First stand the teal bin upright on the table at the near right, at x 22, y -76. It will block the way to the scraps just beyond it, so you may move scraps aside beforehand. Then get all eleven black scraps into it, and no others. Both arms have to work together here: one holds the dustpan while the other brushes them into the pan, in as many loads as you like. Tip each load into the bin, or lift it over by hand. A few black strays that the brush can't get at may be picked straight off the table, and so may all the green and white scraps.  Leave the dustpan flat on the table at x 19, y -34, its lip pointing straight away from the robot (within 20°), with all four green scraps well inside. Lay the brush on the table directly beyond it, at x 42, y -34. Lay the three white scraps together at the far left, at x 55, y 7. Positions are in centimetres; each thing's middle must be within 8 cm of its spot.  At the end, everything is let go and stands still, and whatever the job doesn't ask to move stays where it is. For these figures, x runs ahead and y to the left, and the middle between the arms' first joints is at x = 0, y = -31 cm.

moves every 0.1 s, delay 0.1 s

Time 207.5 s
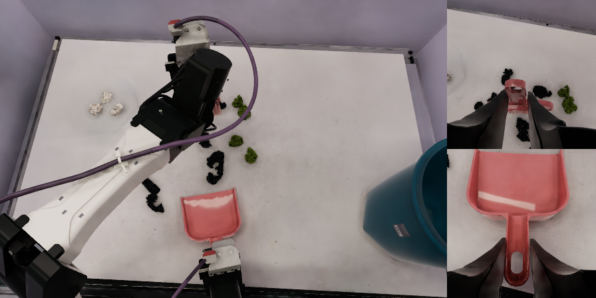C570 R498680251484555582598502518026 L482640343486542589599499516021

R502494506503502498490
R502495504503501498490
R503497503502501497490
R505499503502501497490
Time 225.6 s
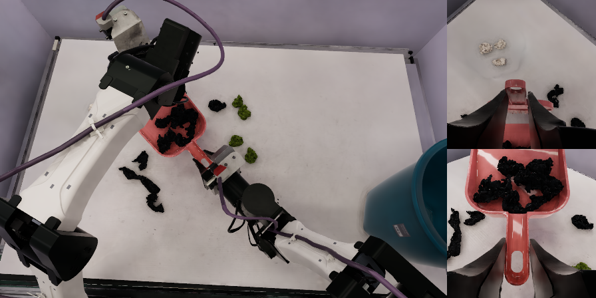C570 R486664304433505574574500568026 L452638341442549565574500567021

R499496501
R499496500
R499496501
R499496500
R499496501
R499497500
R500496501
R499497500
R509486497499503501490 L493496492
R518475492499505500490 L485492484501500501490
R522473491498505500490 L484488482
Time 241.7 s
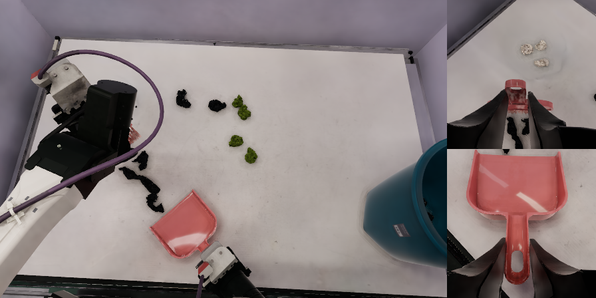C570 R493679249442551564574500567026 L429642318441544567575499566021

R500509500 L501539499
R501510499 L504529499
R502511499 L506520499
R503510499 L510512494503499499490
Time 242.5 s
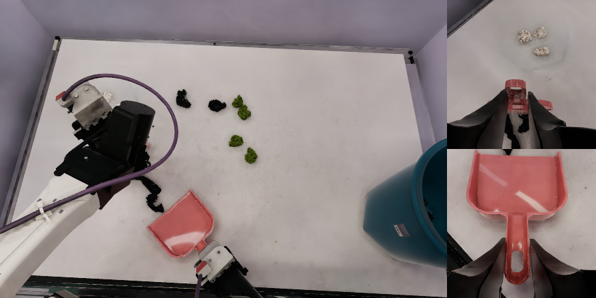C570 R491680249441549564574501567026 L434652315441544568575498566021

R506508499 L514507473497498500490
R506507499 L513506472497498500490
R503505499 L512505472496498499490
R502504500 L513502474497498498490
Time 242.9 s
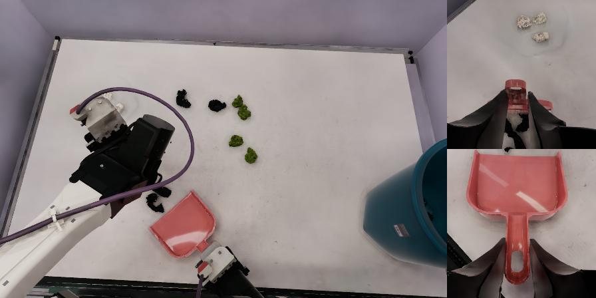C570 R492681249441550564574500568026 L440655308442547566575500566021

R502503499 L514499475497498498490
R502503499 L515498476497498498490
R502503499 L515500476497499498490
R503503499 L514503475495499498490
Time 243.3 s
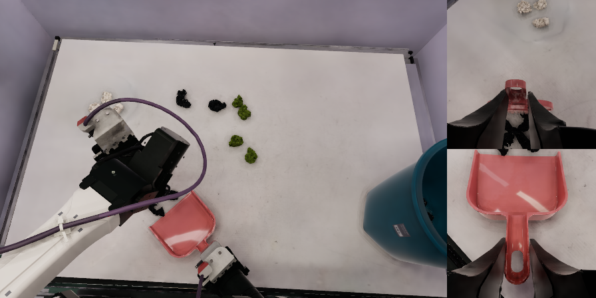C570 R492682249441550564574500568026 L445654302443550566575498566021

R502503499 L513506475494499498490
R502503499 L514507475492499497490
R502503499 L516509475491499495490
R502503499 L518512475488499492490
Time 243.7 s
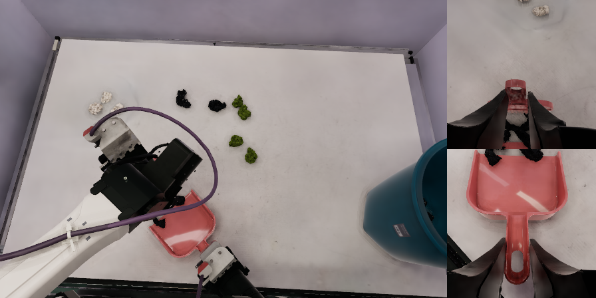C570 R492682249441550564574500568026 L450654297445553564574497567021

R502502499 L518514474486500490490
R502503499 L517513474485500490490
R502502499 L517512473485500491490
R502502499 L518510474487500493490
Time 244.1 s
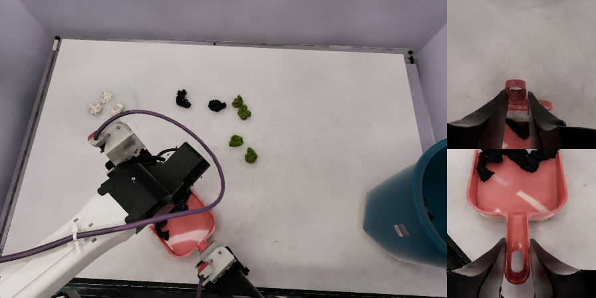C570 R492682249441550564574500568026 L455656293449563559574496567021

R502502499 L518509473488501494490
R502502499 L511509477490501496490
R502502500 L507510480490501497490
R502502500 L500501486492501499490
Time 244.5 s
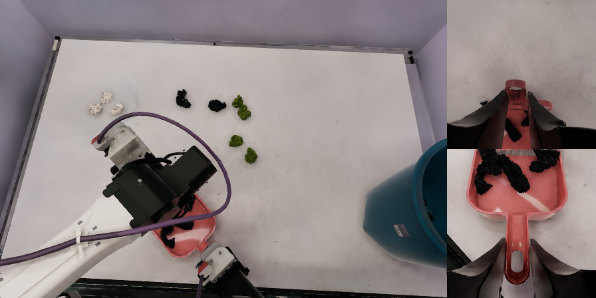C570 R492682249441550564574500568026 L458655290451566557573495568021

R501502500 L496491491493501501490
R502492498501500501490 L491479496495501503490
R502483498503500503490 L485471501498501506490
R503481498504500504490 L483472501499502509490
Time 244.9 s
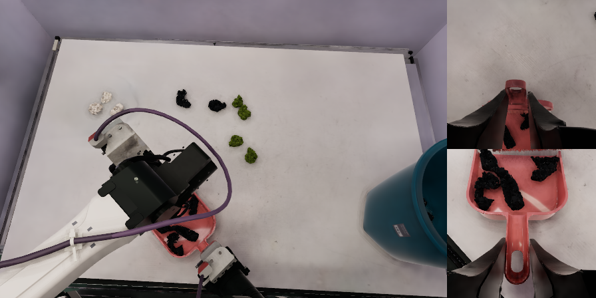C570 R493682249442550564574500568026 L459650291453567558573493568021

R501479499505501506490 L480477500500501510490
R497479500506501508490 L480480498500501511490
R493477501507501510490 L482483498500500510490
R492476502507501510490 L483483499501500509490
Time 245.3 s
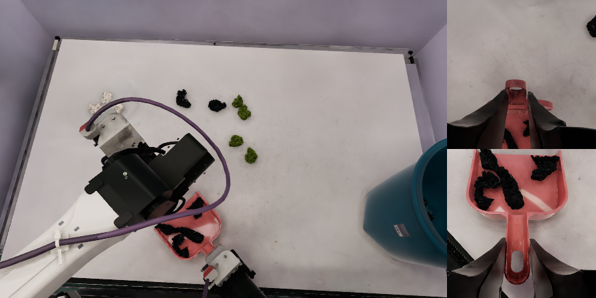C570 R496682248442550565574498568026 L456644293450563559574495567021

R490475502507501511490 L485485499501500508490
R489473503506500511490 L485487499500500508490
R488473503506500512490 L487489498500500507490
R488470502510500517490 L488491497499500506490
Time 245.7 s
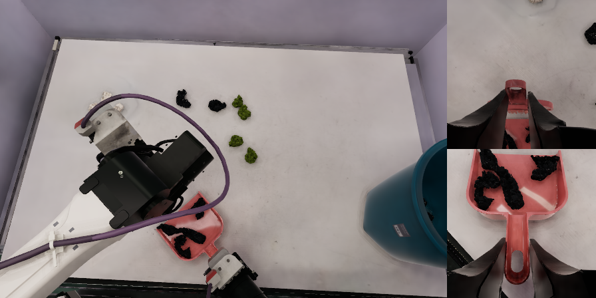C570 R497682247442549566573496568026 L455641294449560561574495567021

R489467501515501522490 L489494497499500506490
R487466501514501522490 L490495496498500506490
R483463504510502520490 L490495497499500505490
R479462506507502518490 L490496497498501505490
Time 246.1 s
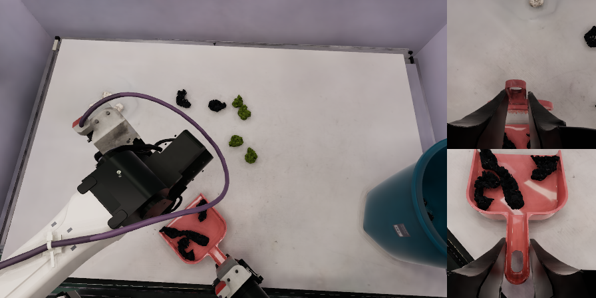C570 R499682246439540568572494569026 L454640293447559561574496567021

R481466505505502516490 L492498497498501504490
R483470504504501514490 L494498497499500503490
R485473503503501513490 L496499497
R486476502503501511490 L498499498
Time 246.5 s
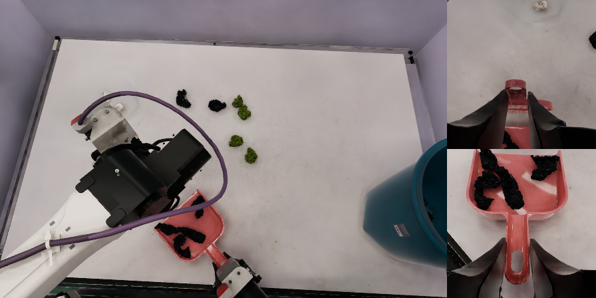C570 R497679247438535570573495568026 L452640293445558560574500567021

R488479502502501510490
R489483501501500508490
R491487501501500506490
R493491500500500504490
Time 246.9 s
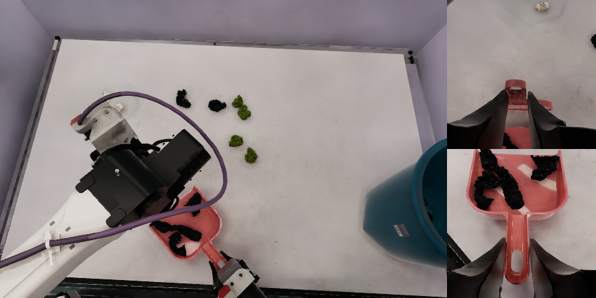C570 R495675248436529571574499567026 L452640293445558560574501567021

R495494500
R498498499
hold
R501503499
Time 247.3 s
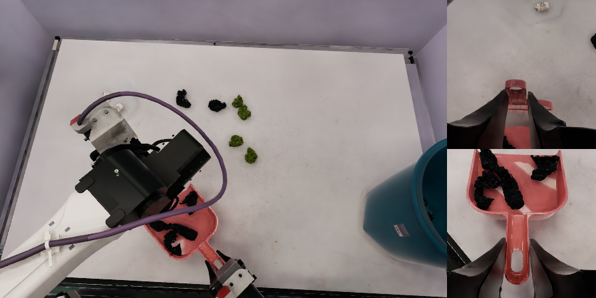C570 R494673248436527571574500567026 L452639293445558560574500567021

R501502499
R501502500
R501503500
R501502500
R501502500
R501502500
R501502500
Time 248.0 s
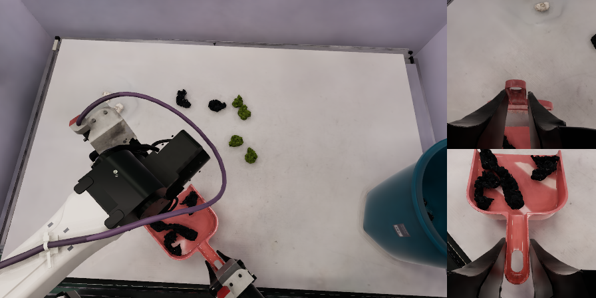C570 R494674248436528571574500567026 L452640293445558560574500567021

hold
hold
hold
L502500514501503500490
L503500528502505501490
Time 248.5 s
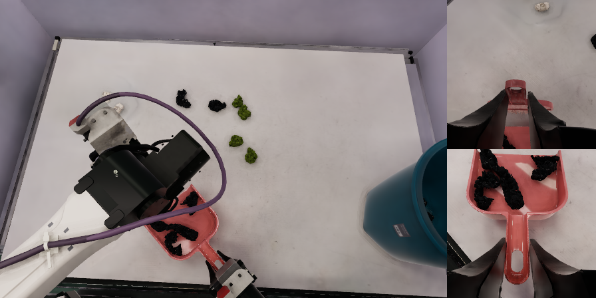C570 R494674248436528571574500567026 L452640293445558560574500567021

R495499513500503500490 L505500540503508502490
R491499527499506500490 L506500547503509502490
R486499538499509500490 L509501551503511503490
R485501544499510499490 L511503553502512504490
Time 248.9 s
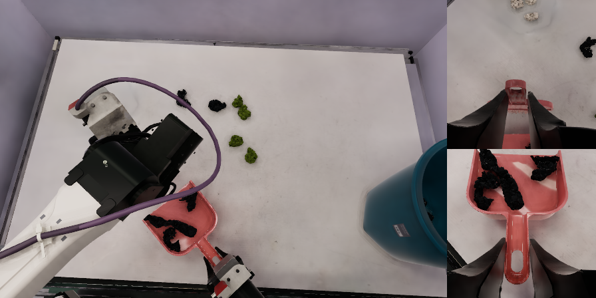C570 R492672254440528575578501563026 L452638303448555565577497563021

R485503542498510498490 L513504555502512504490
R485502541498509498490 L514503555502512503490
R485503542498509498490 L516500556503513501490
R487505542498510498490 L517497557504513500490
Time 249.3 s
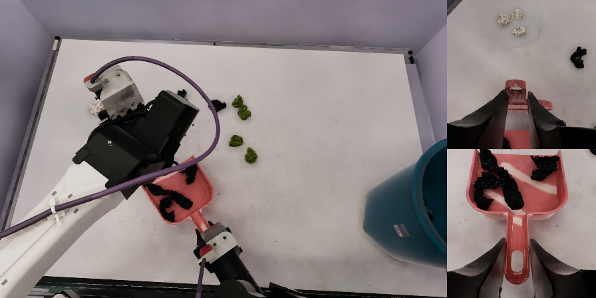C570 R487671268449528581585501553026 L452640315450552570582501557021

R487507542497510497490 L518495558505514499490
R488507541497510497490 L518495559505514499490
R489506543497511497490 L518496559505514499490
R490506543497511497490 L518496559505514499490
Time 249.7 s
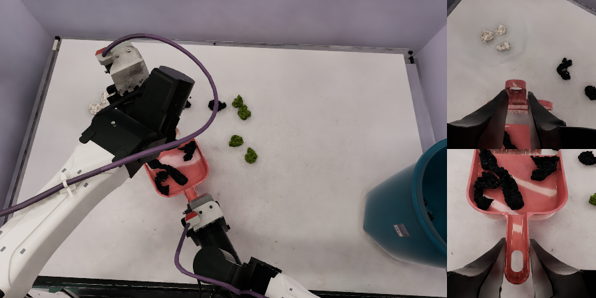C570 R482670281457530585590501544026 L454640329456549575586501550021

R491508543497512497490 L518496559505514499490
R492508544497513497490 L518495559506515499490
R494510544497513497490 L517494559506515500490
R495510544496514496490 L517494559507515500490
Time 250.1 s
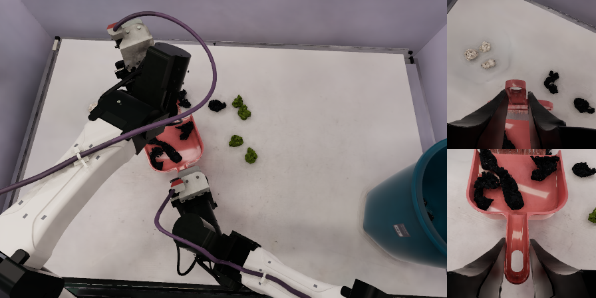C570 R477670295466531589593502535026 L457641342462547579590501543021

R498515539493513495490 L517493559507515500490
R500519535490512494490 L517493558507515500490
R505520522491508494490 L515493545506512499490
R508527514488506492490 L515493542506512499490
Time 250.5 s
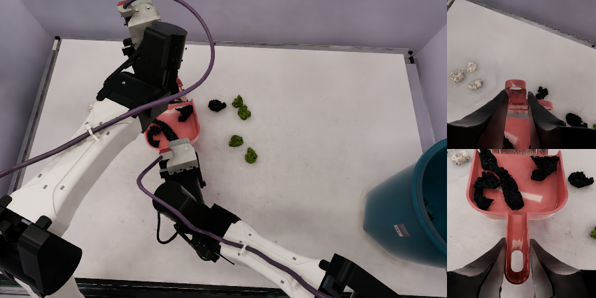C570 R473670307475536590596503526026 L459641355468544584594502535021

R509531508486504492490 L514493538506511499490
R505531508485503493490 L515492540506511499490
R505527505487502494490 L512494533505510499490
R507523501491501495490 L511496530505509499490
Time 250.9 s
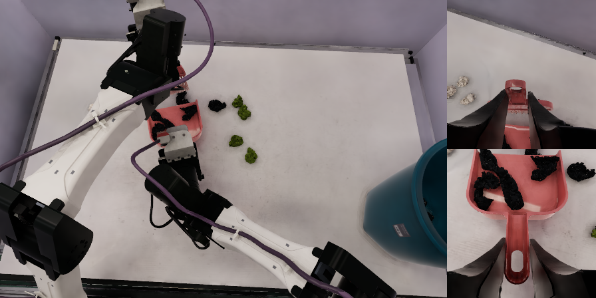C570 R474675310479546586597501523026 L460640363472543586595502531021

R507518499494501496490 L511496527505509499490
R505514499496501498490 L511494528506509498490
R504511500497501498490 L511494527506508498490
R503510501 L510494526505508498490
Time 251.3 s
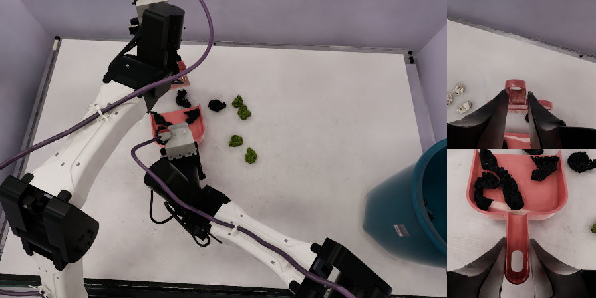C570 R475677309480550584597500522026 L461641366474542587596502527021

R503509502 L510493526505507498490
R502506502 L510494525505508498490
R502502502 L509497521504507499490
R500498501 L508500517503507499490
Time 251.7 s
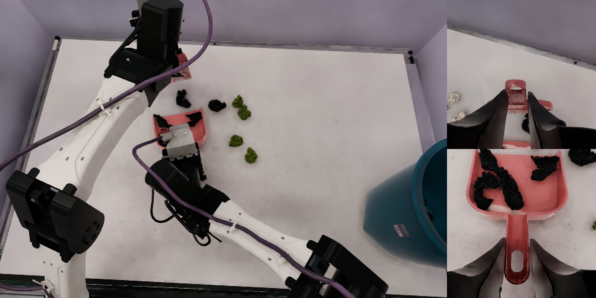C570 R476680309482553583598499522026 L462640370476541588597501526021

R499497501 L508499515503506499490
R499497501 L509498514503506499490
R499497500 L508497513503505499490
R499498500 L508497513503505498490
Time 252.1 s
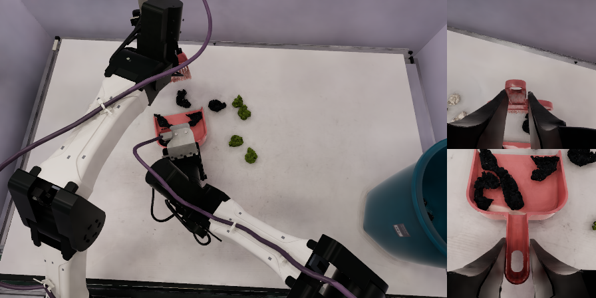C570 R476680309482552583598499522026 L462640371477540589597501524021

R499498500 L507499511503505499490
R499498500 L505499508503503499490
L503497505503502499490
L502497503
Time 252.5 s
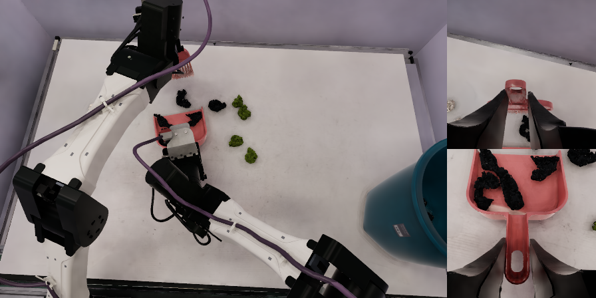C570 R476680309482552583598499522026 L464640373481539590598500521021

hold
hold
L499502499
L499503498
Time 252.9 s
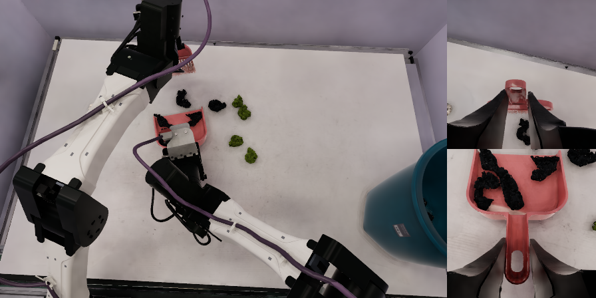C570 R476680309482552583598499522026 L464639374482538591598499520021

L499503498
L499503498
L499502498
L499501499
hold
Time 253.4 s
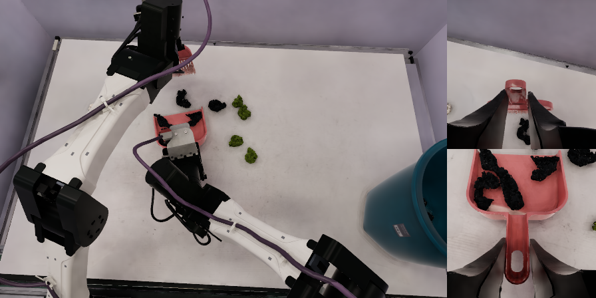C570 R476680309482552583598499522026 L464640374482538591598499520021

hold
R500501500 L499513499
R500503500 L499527500
R500506500 L499533499
R500508500 L500523499
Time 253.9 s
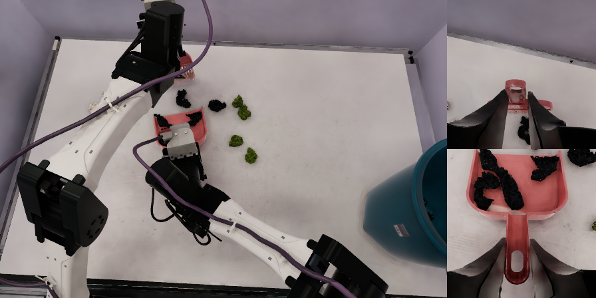C570 R476680309482552583598499522026 L464651372481543588598503520021

R500510500 L503503499505500498490
R501514499 L504494496505500497490
R502514499 L507493485501500497490
R502515498 L509493476498501498490
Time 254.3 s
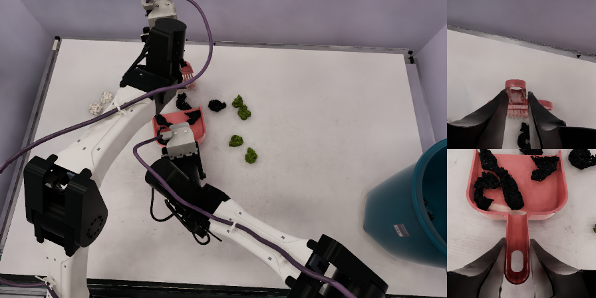C570 R475679310481551584598501522026 L463655373481539590598500521021

R503516498 L509494470496500498490
R504515498 L511495467495500498490
R504515498 L513496465494500498490
R504514497 L514497464494501498490
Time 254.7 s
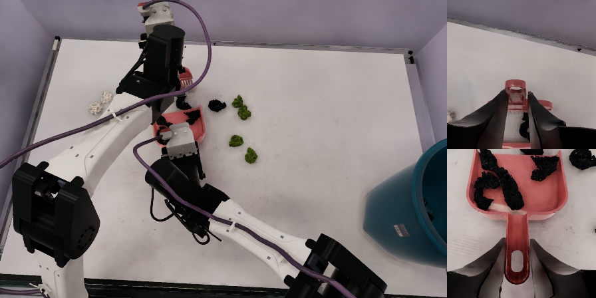C570 R475679310481551584598501522026 L463654367480542589598500522021

R504514497 L514497464493501498490
R504512497 L514497463492501498490
R504510498 L515496464490501497490
R504509498 L516496462489502497490
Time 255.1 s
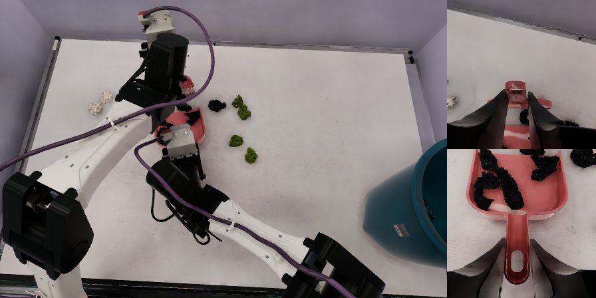C570 R475681310481550584598501522026 L464654360480545587597499523021

R504508498 L514496468490502498490
R503507498 L512496474492502498490
R502502499 L508484487496502500490
R502501499 L504471499501502500490
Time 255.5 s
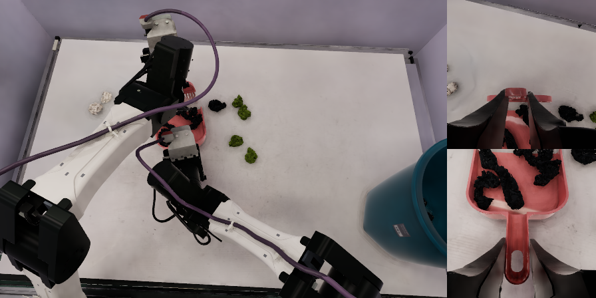C570 R475682310481551584598501522026 L466654355480550584597499523021

R502501498 L504470501
R502490498500500499490 L502463509504502500490
R502479498501500500490 L500463513504502501490
R501470498504500500490 L498463517504502502490
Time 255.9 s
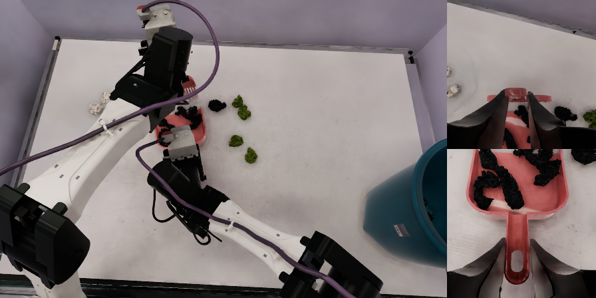C570 R475682310481551584598501522026 L467645357481547586597498522021

R501462499506501501490 L497470520503502503490
R497455501512502503490 L495488514499502503490
R494450503517503504490 L497501506497502503490
R487447505524504507490 L499507500496502503490
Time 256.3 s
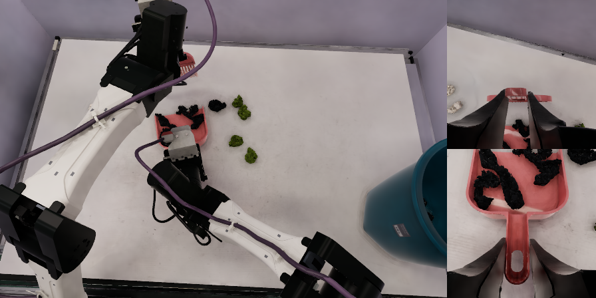C570 R477682309484550585598496521026 L466636363481542589597497522021

R480445507530505510490 L502505498496502502490
R482447509526505511490 L503504499497502501490
R483452510525506512490 L503503499497502501490
R487463510523506510490 L503502500
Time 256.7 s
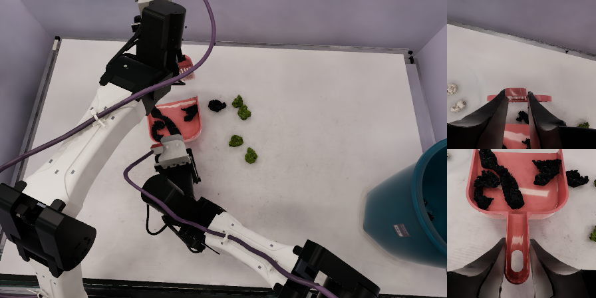C570 R472673310483530594598496519026 L466638363481544588598499521021

R489472509522506508490 L503499500
R491478505516504506490 L502498500
R491476503515504507490 L501497500
R491471503515503508490 L501498500
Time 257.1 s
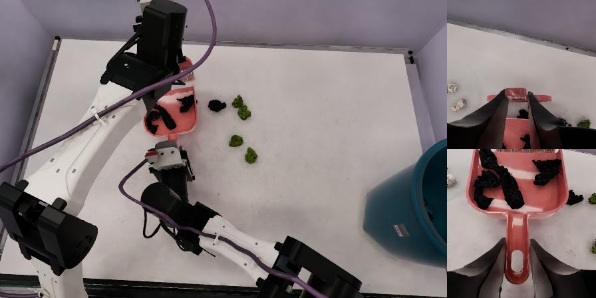C570 R470672312486517598599495515026 L466638363482545588598500520021

R490470503517504509490
R488473502517503508490
R489474501515503508490
R490471501512502508490
